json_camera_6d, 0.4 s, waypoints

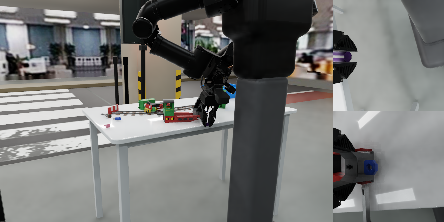R 164 -8 1273, -50 86 6, 19 18 -96, 48. L 189 59 1135, -5 89 46, -98 5 -20, 18. Camera 344, 0 -97 -23
{"right": {"position": [0.164, -0.008, 1.273], "rotation": [0.844, 0.472, 0.255, 0.191, 0.180, -0.965], "gripper": 0.048}, "left": {"position": [0.189, 0.059, 1.135], "rotation": [0.203, 0.462, -0.863, -0.978, 0.050, -0.204], "gripper": 0.018}}

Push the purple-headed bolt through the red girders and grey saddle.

{"right": {"position": [0.162, -0.010, 1.278], "rotation": [0.848, 0.479, 0.226, 0.187, 0.128, -0.974], "gripper": 0.003}, "left": {"position": [0.178, 0.059, 1.134], "rotation": [0.191, 0.455, -0.870, -0.981, 0.052, -0.188], "gripper": 0.000}}
